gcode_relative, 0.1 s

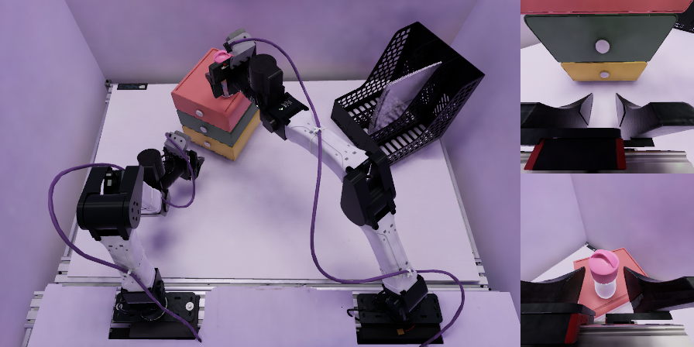R 531 141 309, 76 65 0, 65 -76 0, 79. L 424 238 61, 86 -46 -24, -47 -88 0, 45. Camera -171 25 972, 50 2 -86, 1 -100 -1

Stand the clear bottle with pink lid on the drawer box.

T1 G91 G1 X-2.5 Y-1.3 Z3.2 A0.4 B-0.6 C0.0 S78.4
T2 G91 G1 X0.0 Y0.0 Z0.0 A0.0 B0.0 C0.0 S45.6
